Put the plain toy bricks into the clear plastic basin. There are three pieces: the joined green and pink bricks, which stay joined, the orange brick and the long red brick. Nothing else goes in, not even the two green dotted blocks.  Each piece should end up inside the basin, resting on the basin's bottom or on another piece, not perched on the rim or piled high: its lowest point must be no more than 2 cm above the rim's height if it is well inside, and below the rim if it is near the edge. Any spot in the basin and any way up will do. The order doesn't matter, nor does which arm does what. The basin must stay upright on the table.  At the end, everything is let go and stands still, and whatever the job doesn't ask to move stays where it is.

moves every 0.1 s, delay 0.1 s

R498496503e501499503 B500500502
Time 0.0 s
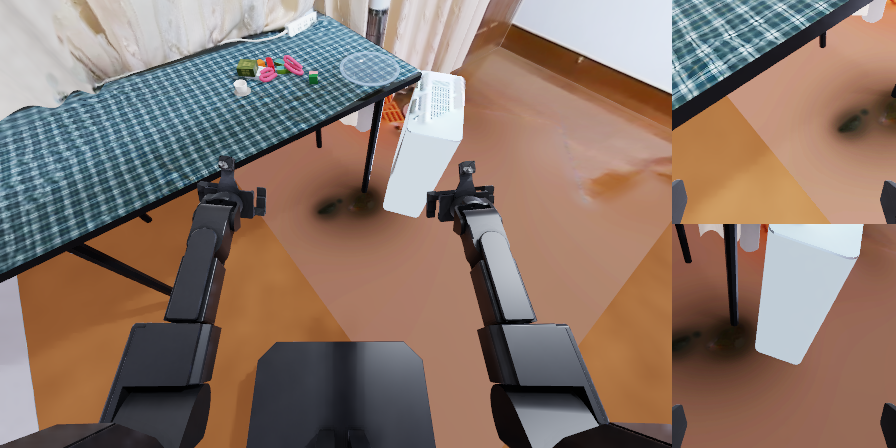C560 R575631350510553584598482500099e581605233 L440629351494554584599514499099e432606233

R494486509502500502500e504498509 L501502499
R486469521505499504500e509495520 L501502499
R479452530507498506500e516490532
R472437535509497507500e520485541
R464431534509495507500e523480546
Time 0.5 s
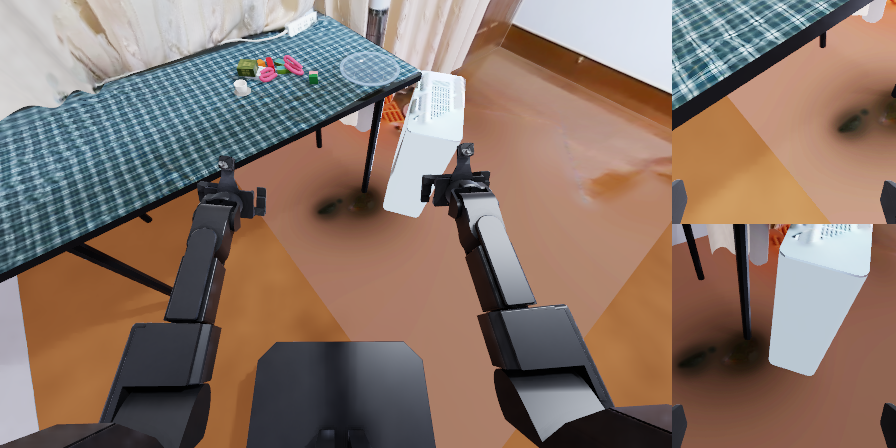C560 R569621358506551586599490499099e584603242 L440629351494554584599514499099e432606233

R458431528506493508500e524475550
R454435520503491509500e525469552
R453439512500490508500e526462552
R455451501495490506500e526457550
R459462491491490504500e526452547
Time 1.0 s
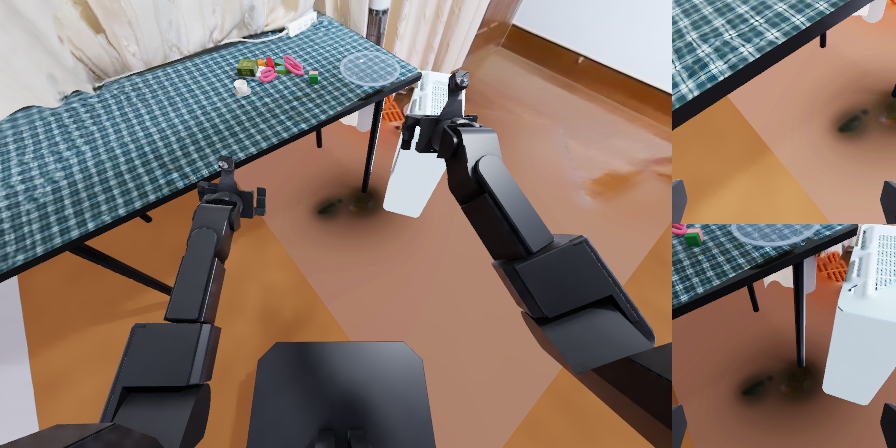C560 R548593369489550586599508508099e596588266 L440629351494554584599514499099e432606233

R466475482487490501500e525448542
R478488474484492498500e524445536
R490498467481494496500e523445529
R502506461478497493500e522446523
R513509459478500492500e519448517
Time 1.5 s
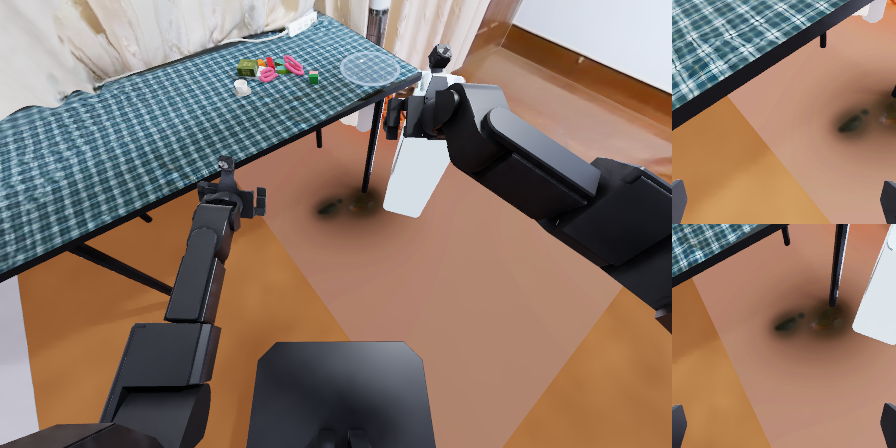C560 R538588357481575564598513514099e607563285 L440629351494554584599514499099e432606233

R520511458479501492500e517452512
R526511459480503491500e516457507
R528509462482505491500e513464504
R523505467485504493500e510471502
R518503473488503495500e508479500
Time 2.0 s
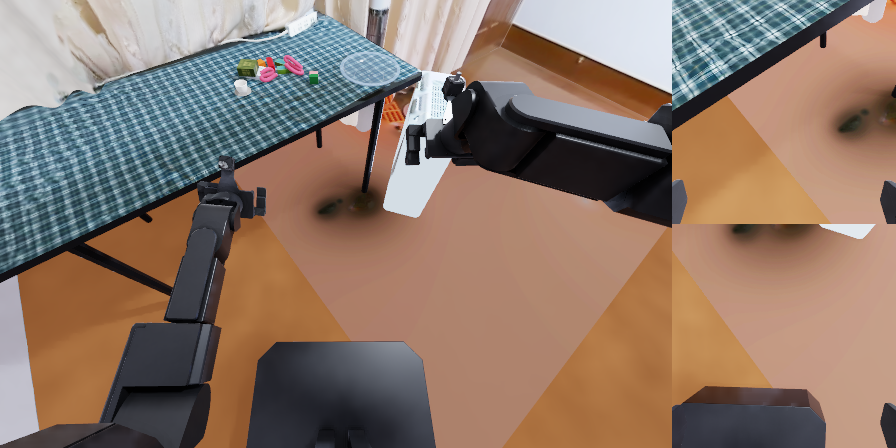C560 R549594339496594533600503502099e614542291 L440629351494554584599514499099e432606233

R512501483493502497500e506487499
R504500491e503495499
R500500495
R500500496
R500500496
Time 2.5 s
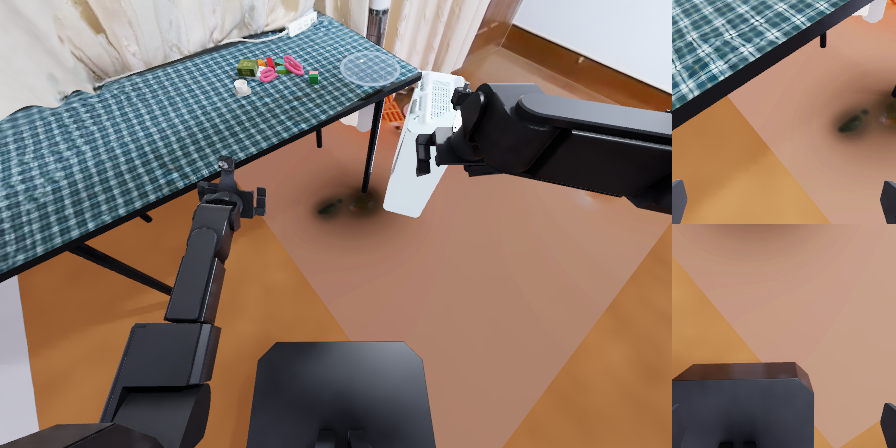C560 R553594334501597525600499499099e615537291 L440629351494554584599514499099e432606233

R500500496
R500500496
R501500497
R501500498
hold
hold
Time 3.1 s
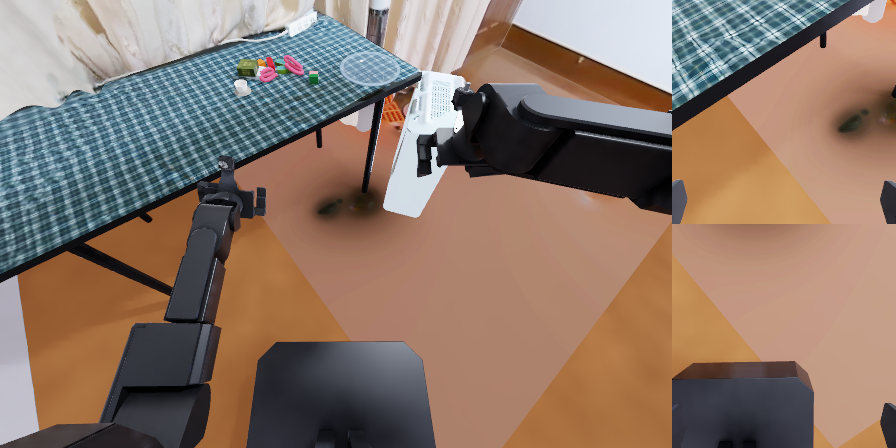C560 R553594333501597525600499500099e615537291 L440629351494554584599514499099e432606234

B505500502
B510500504
B515501505
B518501505
B520501506
B520501506
B520501506
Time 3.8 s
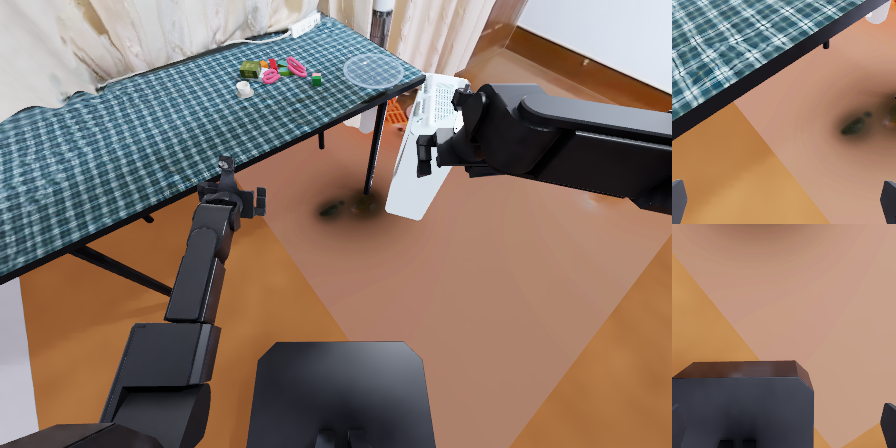C560 R553594333501597525600499500099e616537291 L440629351494554584599514499099e432606233

B520502506
B520502506
B520502506
B521502506
B521502506
